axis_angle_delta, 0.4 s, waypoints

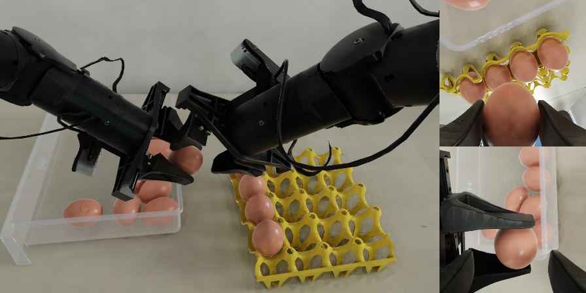R 345 22 162, 32 66 -68, 7 -73 -68, 60. L 358 43 131, 7 -73 -68, 94 -19 29, 41. Camera 14 3 457, 75 -1 -66, -1 -100 1

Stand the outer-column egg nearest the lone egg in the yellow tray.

right position: 1.1 2.2 -2.6; rotation: -0.87 -0.20 -0.45 0.6; gripper: 6.1
left gripper: 3.5
